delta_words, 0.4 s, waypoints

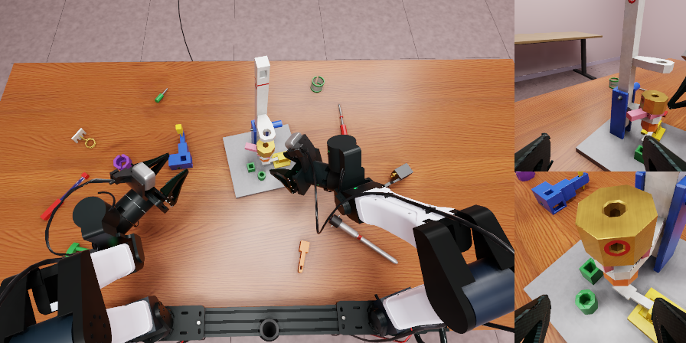R 63 693 301, -75 49 44, 57 14 81, 62. L -178 606 257, 64 0 77, 77 -1 -64, 57. Camera 795, 1 93 38, 100 -1 0

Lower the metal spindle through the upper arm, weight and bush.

R right 7 up 14 near 7 tipnear 4 tipright 5 close 1 L right 0 tipaway 0 open 1
